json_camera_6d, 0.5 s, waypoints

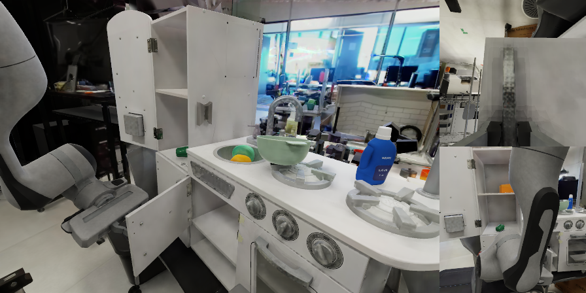R -225 208 551, 83 48 -27, 45 -31 83, 12. Camera 484, 3 -95 -32
{"arm": {"position": [-0.225, 0.208, 0.551], "rotation": [-0.314, 0.819, 0.479, 0.453, -0.314, 0.834], "gripper": 0.012}}

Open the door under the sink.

{"arm": {"position": [-0.268, 0.193, 0.589], "rotation": [-0.268, 0.802, 0.534, 0.727, -0.196, 0.658], "gripper": 0.007}}
